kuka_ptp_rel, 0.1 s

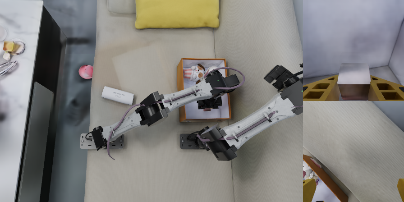R joints -57 77 101 -81 -7 -12, 176 -462 752, 40 -37 -84, -68 -73 0, 94. L joints -68 149 144 -83 12 -68, 155 -250 485, -17 -10 -98, 1 -99 10, 28. Camera -54 2 1478, 23 0 -97, 0 -100 0

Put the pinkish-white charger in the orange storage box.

L: PTP_REL {A1 0.04, A2 0.32, A3 0.33, A4 -0.21, A5 0.04, A6 0.03}
L: GRIP(22.9)
